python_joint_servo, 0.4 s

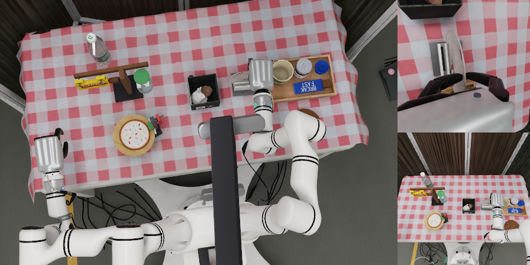R joints 69 -92 -3 -89 -8 85 -25, 511 -213 135, 31 15 -94, 95 -11 29, 4, tips 2 85 125, 4 115 131, -8 89 82, -26 88 79, -46 93 78. L joints -8 -67 -1 -88 81 88 5, 352 436 215, 52 -25 -81, 85 9 52, 25, tips -3 71 131, -1 119 138, 9 85 83, 27 86 78, 45 93 75. Camera 37 37 1814, 17 -2 -99, -14 -99 0
right.servo_j([1.212, -1.607, -0.056, -1.554, -0.148, 1.484, -0.443])
right.gripper.move(0.004)
right.move_thumb(0.002, 0.085, 0.125)
right.move_index(0.004, 0.115, 0.131)
right.move_middle(-0.008, 0.089, 0.082)
right.move_ring(-0.026, 0.088, 0.079)
right.move_little(-0.046, 0.093, 0.078)
left.servo_j([-0.140, -1.175, -0.018, -1.540, 1.417, 1.534, 0.080])
left.gripper.move(0.025)
left.move_thumb(-0.003, 0.071, 0.131)
left.move_index(-0.001, 0.119, 0.138)
left.move_middle(0.009, 0.085, 0.083)
left.move_ring(0.027, 0.086, 0.078)
left.move_little(0.045, 0.093, 0.075)

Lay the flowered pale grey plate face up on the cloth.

right.servo_j([1.261, -1.471, -0.010, -1.709, -0.104, 1.513, -0.487])
right.gripper.move(0.000)
left.gripper.move(0.030)
left.move_thumb(-0.003, 0.072, 0.131)
